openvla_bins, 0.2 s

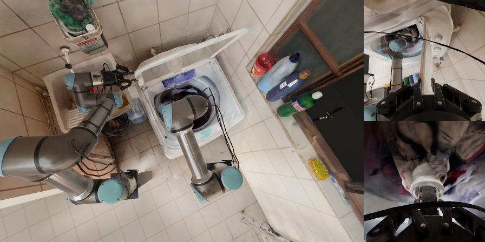R 42 -147 1412, 56 -19 80, -56 -81 20, 64. L -259 -246 920, 87 -19 46, -18 -98 -7, 34. Camera 993, 5 -25 -97

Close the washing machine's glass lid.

123 131 127 125 124 130 203 128 128 128 128 128 128 97
